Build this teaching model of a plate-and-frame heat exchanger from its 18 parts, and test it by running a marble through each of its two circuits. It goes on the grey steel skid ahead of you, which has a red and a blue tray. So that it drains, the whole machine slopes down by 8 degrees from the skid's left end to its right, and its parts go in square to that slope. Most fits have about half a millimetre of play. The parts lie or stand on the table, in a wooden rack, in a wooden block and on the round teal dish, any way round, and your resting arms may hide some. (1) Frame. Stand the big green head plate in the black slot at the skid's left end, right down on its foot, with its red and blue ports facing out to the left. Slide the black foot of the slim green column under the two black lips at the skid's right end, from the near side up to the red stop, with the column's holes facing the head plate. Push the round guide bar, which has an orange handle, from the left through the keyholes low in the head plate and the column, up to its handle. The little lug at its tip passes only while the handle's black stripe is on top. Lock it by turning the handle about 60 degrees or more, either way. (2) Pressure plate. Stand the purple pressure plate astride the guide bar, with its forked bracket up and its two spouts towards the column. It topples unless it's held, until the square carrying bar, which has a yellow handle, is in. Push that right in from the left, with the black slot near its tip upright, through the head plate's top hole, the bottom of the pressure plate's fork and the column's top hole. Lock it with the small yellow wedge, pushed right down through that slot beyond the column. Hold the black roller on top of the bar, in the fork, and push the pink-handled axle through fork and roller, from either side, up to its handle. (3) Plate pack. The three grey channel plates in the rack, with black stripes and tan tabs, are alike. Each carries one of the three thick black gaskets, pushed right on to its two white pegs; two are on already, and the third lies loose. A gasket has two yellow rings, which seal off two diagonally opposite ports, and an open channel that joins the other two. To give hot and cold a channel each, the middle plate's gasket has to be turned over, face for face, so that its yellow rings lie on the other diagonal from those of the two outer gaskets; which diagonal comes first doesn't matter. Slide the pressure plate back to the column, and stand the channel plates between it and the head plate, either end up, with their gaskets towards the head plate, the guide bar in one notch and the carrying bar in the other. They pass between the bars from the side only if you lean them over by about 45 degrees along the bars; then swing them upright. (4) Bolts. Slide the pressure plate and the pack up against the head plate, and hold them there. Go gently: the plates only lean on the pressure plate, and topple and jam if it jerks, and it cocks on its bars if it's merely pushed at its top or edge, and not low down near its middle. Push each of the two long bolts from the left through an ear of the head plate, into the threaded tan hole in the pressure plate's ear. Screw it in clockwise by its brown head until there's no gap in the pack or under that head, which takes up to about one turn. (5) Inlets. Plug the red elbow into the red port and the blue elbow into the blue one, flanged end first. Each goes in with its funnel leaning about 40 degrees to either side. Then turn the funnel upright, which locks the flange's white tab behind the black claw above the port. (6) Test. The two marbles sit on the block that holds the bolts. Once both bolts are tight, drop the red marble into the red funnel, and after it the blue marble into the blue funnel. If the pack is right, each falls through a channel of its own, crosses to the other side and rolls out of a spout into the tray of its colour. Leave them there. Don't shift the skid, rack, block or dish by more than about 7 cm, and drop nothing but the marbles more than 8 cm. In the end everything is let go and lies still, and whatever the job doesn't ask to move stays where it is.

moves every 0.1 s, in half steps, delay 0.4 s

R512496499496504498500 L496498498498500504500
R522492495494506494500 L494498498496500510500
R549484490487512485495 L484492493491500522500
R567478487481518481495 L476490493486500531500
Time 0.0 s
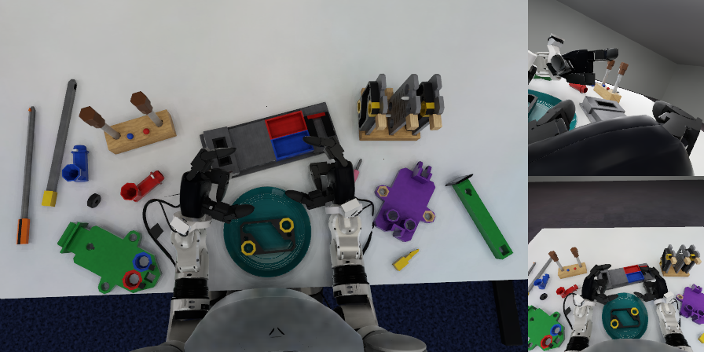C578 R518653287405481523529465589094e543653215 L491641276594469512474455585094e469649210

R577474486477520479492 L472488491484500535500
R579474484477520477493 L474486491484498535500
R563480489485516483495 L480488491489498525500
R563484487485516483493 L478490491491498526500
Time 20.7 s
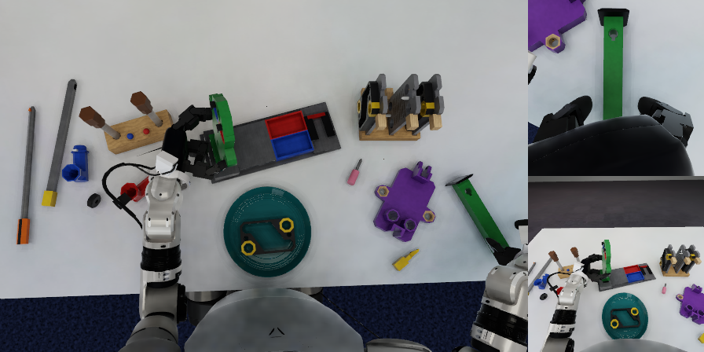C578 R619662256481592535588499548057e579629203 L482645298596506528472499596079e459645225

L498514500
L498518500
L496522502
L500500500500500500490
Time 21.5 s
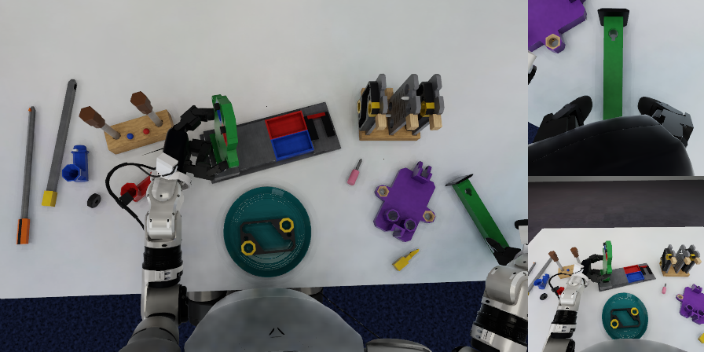C578 R619662256481592535588499548057e579629203 L483645297597502526474496597079e459646225

L498500500
L498498500498498498490
L498496498
L496492498496496496490
L496492498496498494490
L498492498498498494490
L500496498
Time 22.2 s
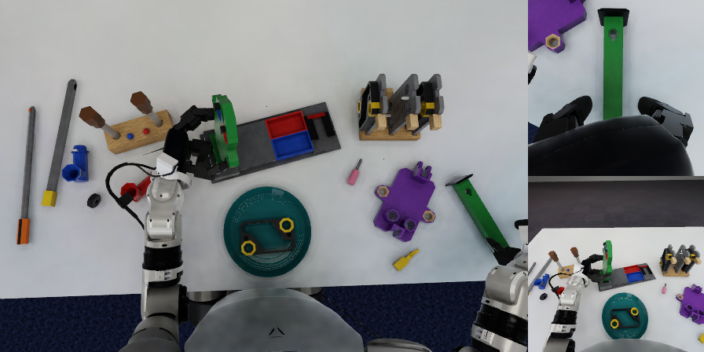C578 R619662256481592535588499548057e579629203 L483645297596502526474496596079e459646225

L500500498
L500504500
L500510500
L498514500
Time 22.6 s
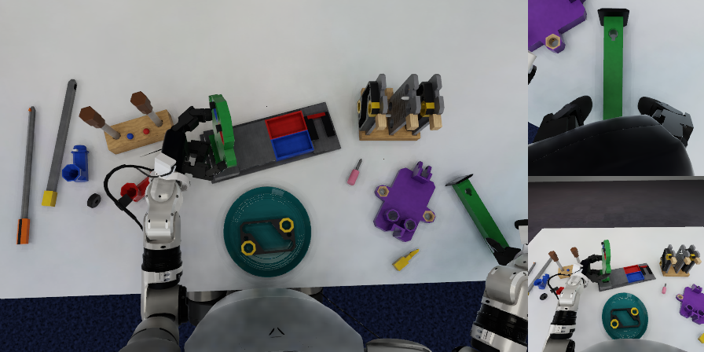C578 R619662256481592535588499548057e579629203 L482645297596502528472499596079e459646225

L498514500
L498516500
L498516500
L500516500
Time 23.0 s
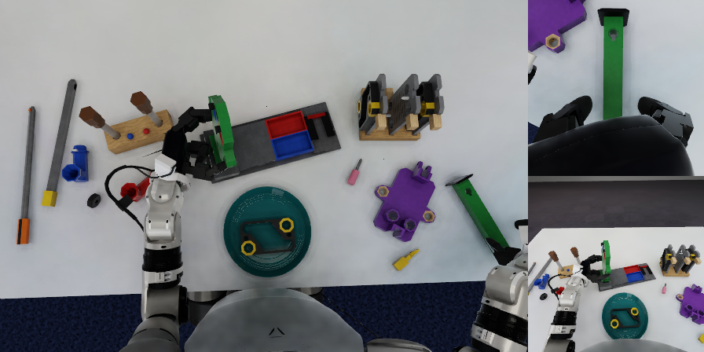C578 R619662256481592535588499548057e579629203 L482646297596501528472498596079e459646224

L500516500
L500512500
L500510500
L498508500
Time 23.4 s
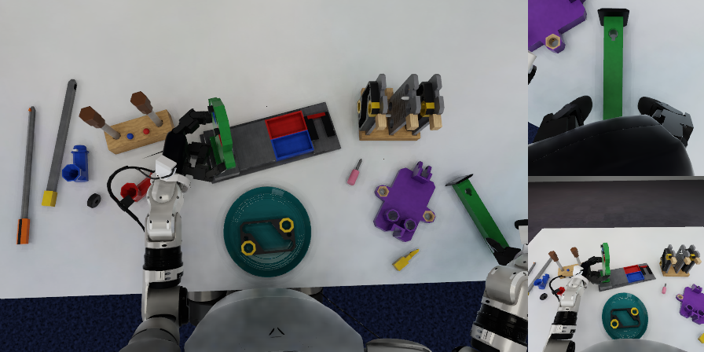C578 R619662256481592535588499548057e579629203 L482648297596500527473498596079e460646224

L498508502
L498508502
L498508500
L496508500
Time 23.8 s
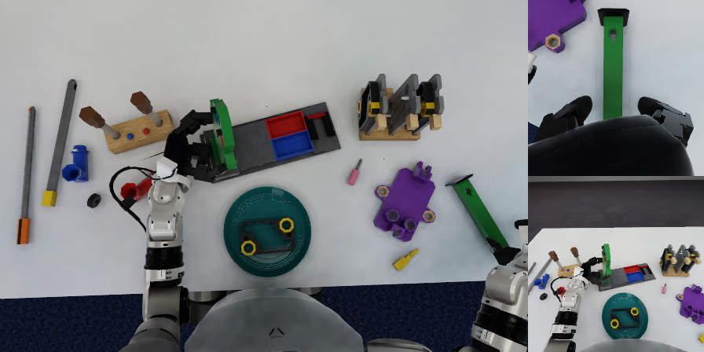C578 R619662256481592535588499548057e579629203 L482649297596499527473497596079e460646224

L496508500
L496508500
L496508500
L496508500496498500519
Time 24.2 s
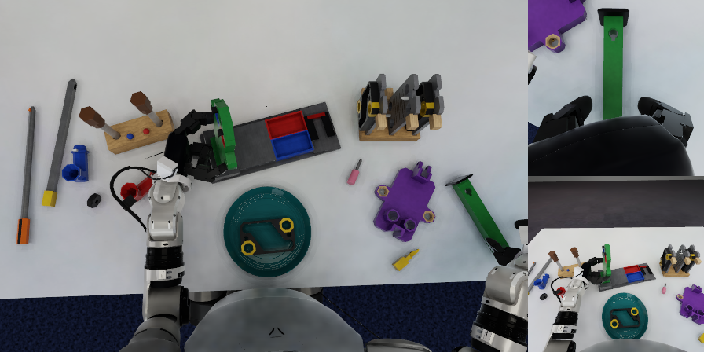C578 R619662256481592535588499548057e579629203 L482649297596499527473497596079e460646224

L498508500496498500519
L498506500496498500513
L502498498500502500510
L502498498500502500507
L502498498500502500506
L502500500500500500505
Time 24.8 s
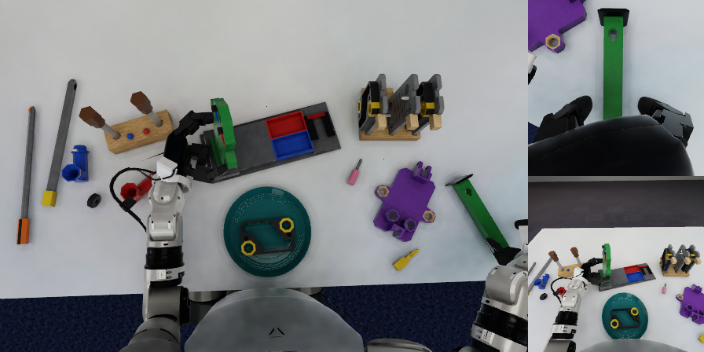C578 R619662256481592535588499548057e579629203 L481650297596500528472499596085e460646224

L502500500500500500505
L502500500500500500505
L502498500500502500505
hold
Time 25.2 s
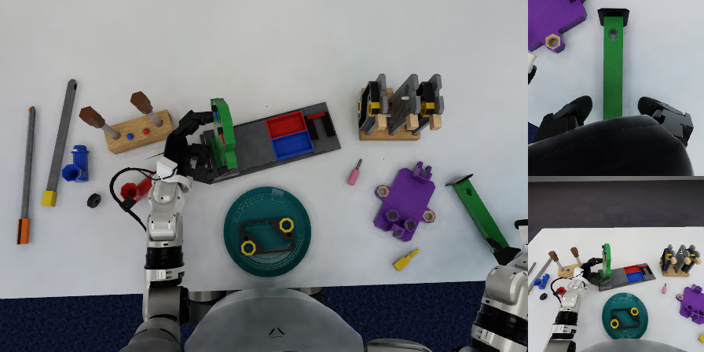C578 R619662256481592535588499548056e579629203 L481650297596500528472499596088e460646224

hold
R498506500
R496510500
R496514500500502500500
R496518500
R498516502
R498516502
R498516504
R498518504
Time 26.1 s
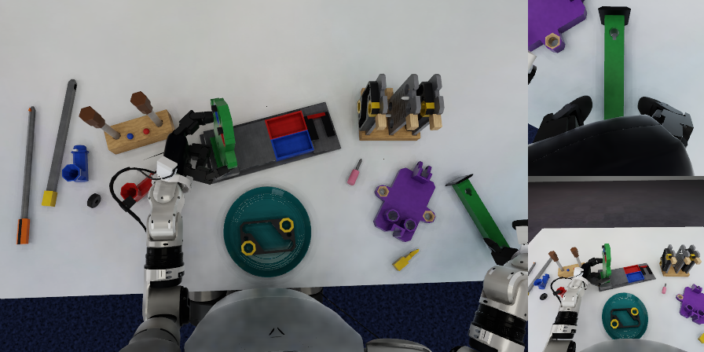C578 R618663256481592536588500548056e579630203 L482650297596501528472499596089e460646224

R498518504
R498518504
R498518504
R496518504
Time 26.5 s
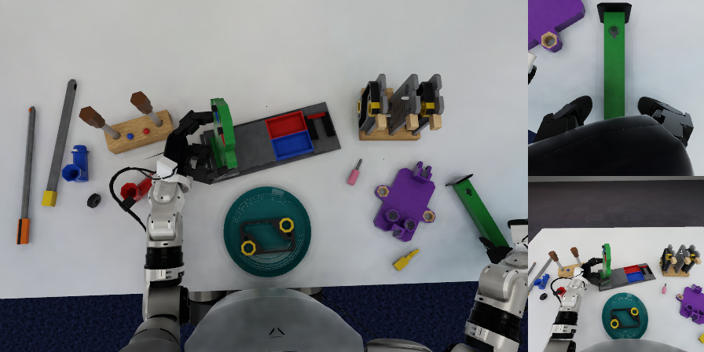C578 R618665256481591536588500547056e578631204 L482650297596501528472499596089e460646224

R496518504
R496516504
R498516504
R498512504
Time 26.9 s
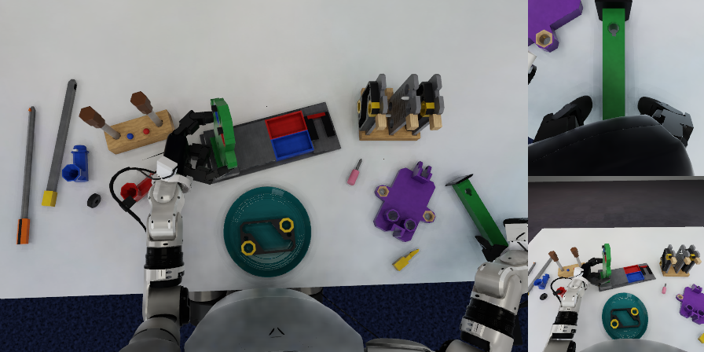C578 R618668257481592536588500547056e578633205 L482650297596501528472499596089e460646224

R498510504
R496510502
R500500500
hold
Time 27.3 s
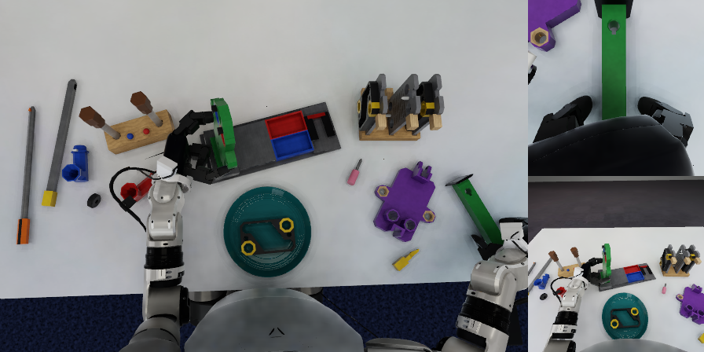C578 R618670258482592536588499547056e577634206 L482650297596501528472499596089e460646224

hold
hold
hold
R498500500
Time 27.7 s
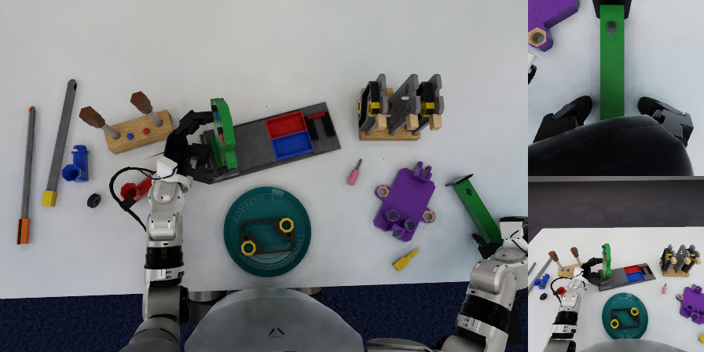C578 R618670258482592536588499547056e577634206 L482650297596501528472499596089e460646224

R498498500
R496498500500502500493
R494496502500500500493
R496496502502500498479
R496500500500500500482
R498500502500500500468
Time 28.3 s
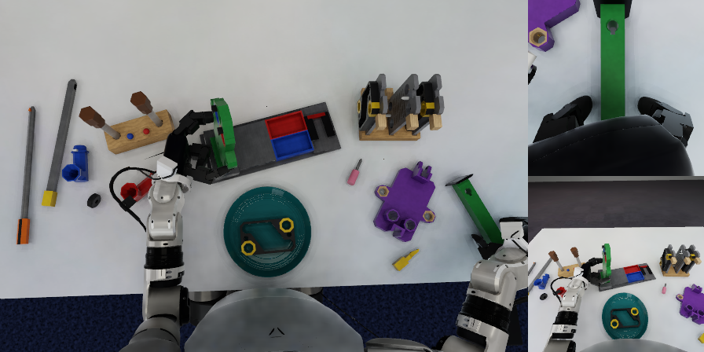C578 R618670258482592535588500547056e577634206 L482650297596501528472499596089e460646224

R500500502500500500475
R500498502502500500484
R500500502500500500489
R500498502500500500489
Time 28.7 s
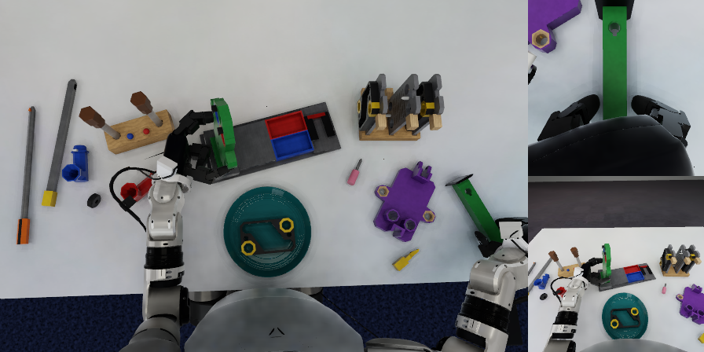C578 R617670258482592535589500547031e577634206 L482650297596501528472499596089e460646224

R500498502500500500489
hold
hold
hold
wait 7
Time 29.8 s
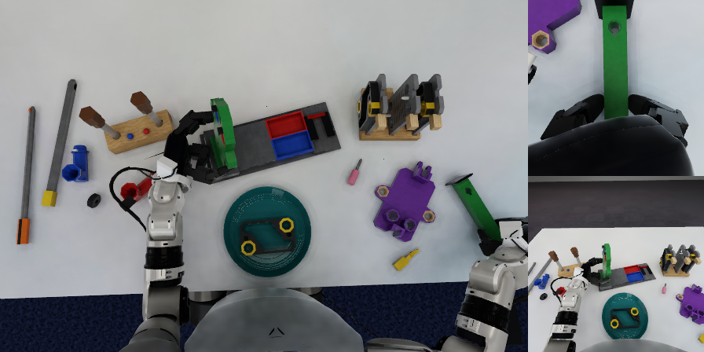C578 R617670258482592535589500546027e577634206 L482650297596501528472499596089e460646224

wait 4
R500492500
R500484500
R500468498
R500458496
R500460498
R500470500
R500484498
R500494498
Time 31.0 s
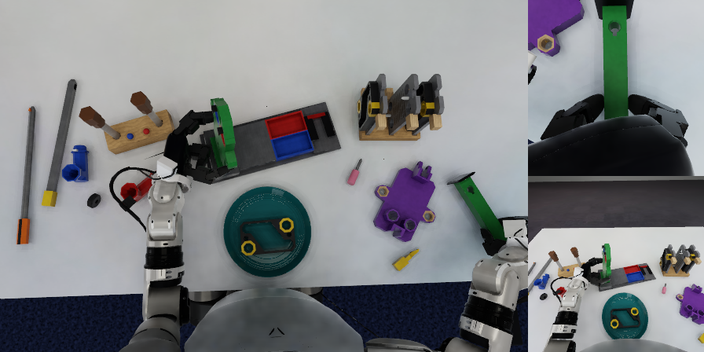C578 R617665258482592535588499547027e578632205 L482650297596501528472499596089e460646224

hold
hold
hold
L492502498
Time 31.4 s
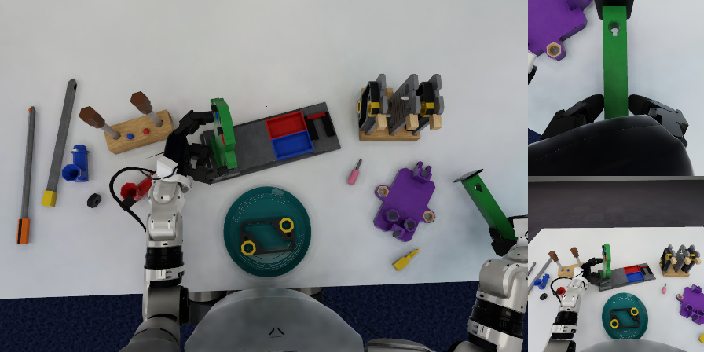C578 R617661258482592535588499547027e579630205 L482650297596501528472499596089e460646224

L484502495500498502500
L467498488500498506500
L453492482498498508500
L447470475491504514500
L451450472485512517500
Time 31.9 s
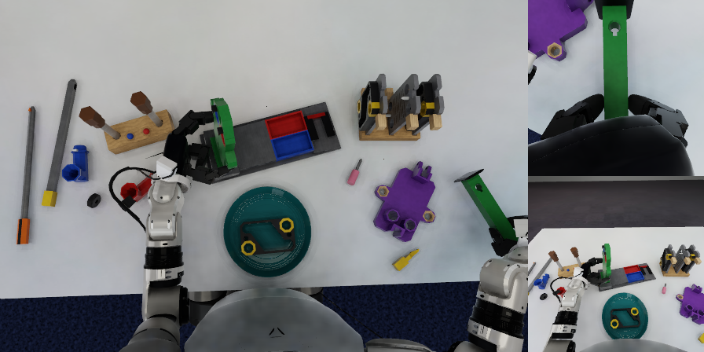C578 R617661258482592535588499547027e579630205 L481650297596501527473498596089e458646224

L456436464479518519494
L464430460473522519494
L470434458471524517491
L474440457467524512492
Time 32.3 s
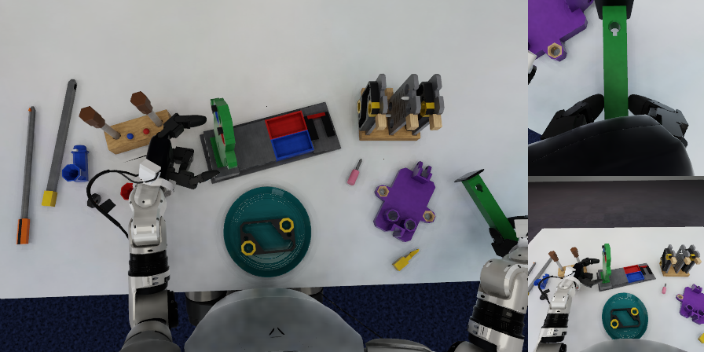C578 R617661258482592535588500547027e579630205 L473648294596510525475499597089e453644223

L478452455466524508488
L482456453466526504491
L488464453466526502489
L494472454466528500492
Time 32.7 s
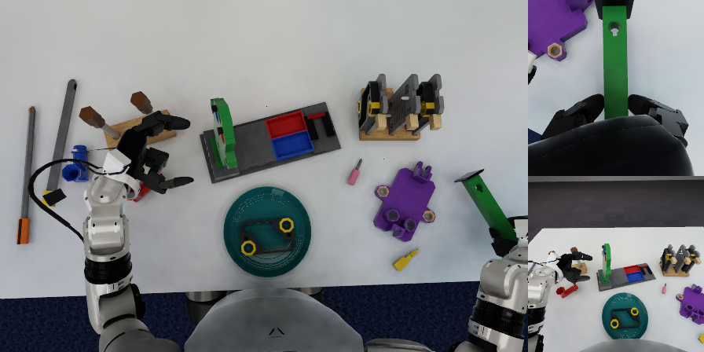C578 R617661258482592535588500547027e579630205 L467636287596526508489511599085e441636225

L498480456466528496489
L500484458466528494492
L504488460466528492489
L506492462466526492492
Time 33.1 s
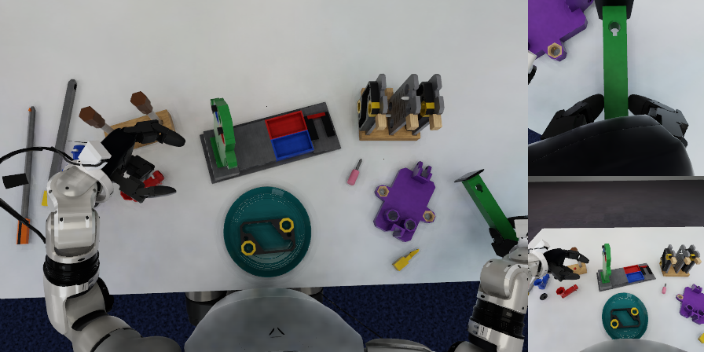C578 R617661258482592535588500547027e579630205 L465628279594531485506530595073e433626228

L510496464466528490490
L512498467469528488492
L515502471471528487491
L517504473471526485493
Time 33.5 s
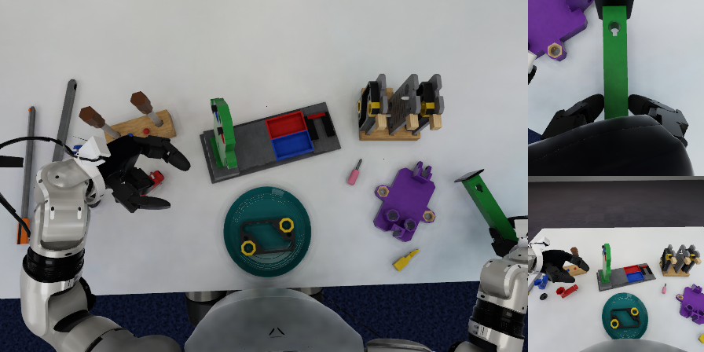C578 R617661258482592535588500547027e579630205 L466625271589524461525548584062e430619229

L519506477471526483494
L521508479471528483500
L521510485473526483500
L519510489477522483500
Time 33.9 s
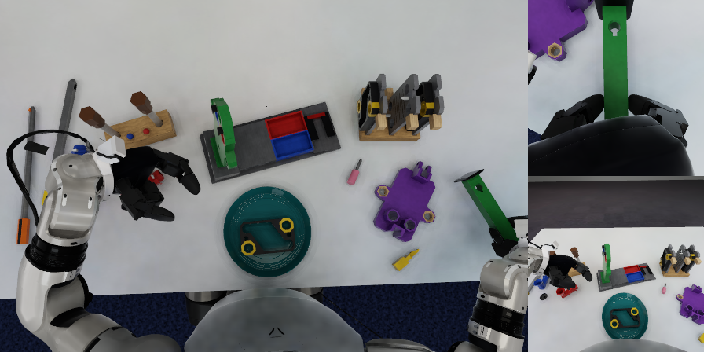C578 R617661258482592535588500547027e579630205 L470626264579507439545562565051e431617232

L512508495483516487500
L510506498487512489500
L510504500489510489500
L510504500489510489500e507496512
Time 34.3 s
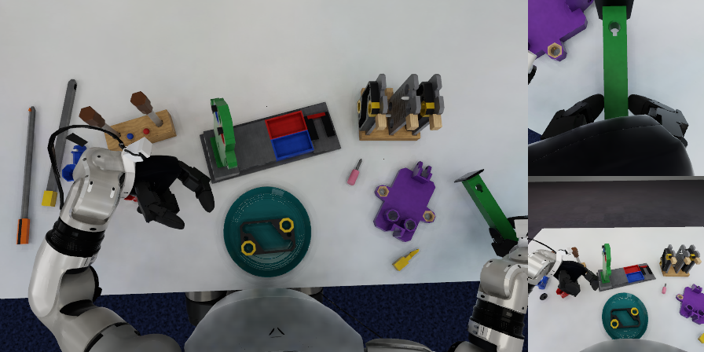C578 R617661258482592535588500547027e579630205 L474628261567491427560566546049e433618235

L508504502490510490500e505492512
L508502500490508490500
L508504502490506490500
L506498504494502492500
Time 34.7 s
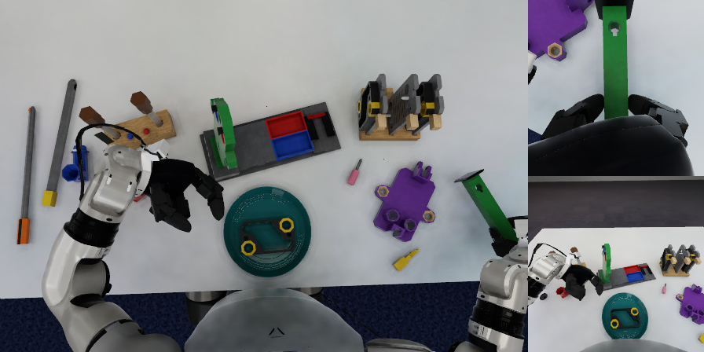C578 R617661258482592535588500547027e579630205 L477630259558479421568566533049e435620237

L502494506498498494500
L500494506
L500492506
L498492506
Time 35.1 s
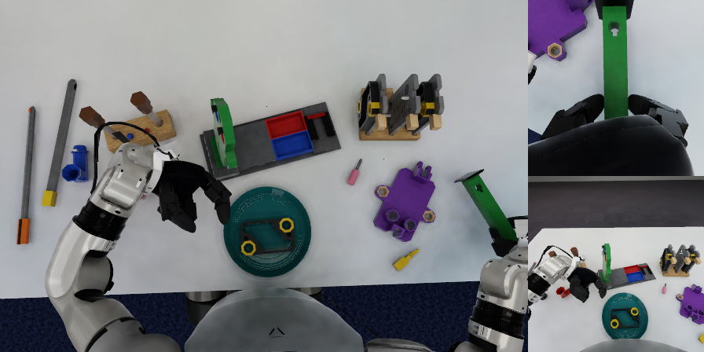C578 R617661258482592535588500547027e579630205 L479632259551472419573564524049e436620239

L498494506
L498494506
L498496504
hold
hold
